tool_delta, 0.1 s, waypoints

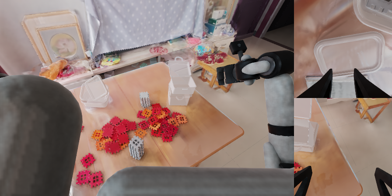R 340 362 477, 14 68 72, 98 -21 1, 89. L -434 588 186, 0 100 -1, -8 -1 -100, 31. Base. Camera 681, 0 72 69, 100 0 0

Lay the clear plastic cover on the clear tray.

R499500501500500500500 L491481499501499496502 B500500500
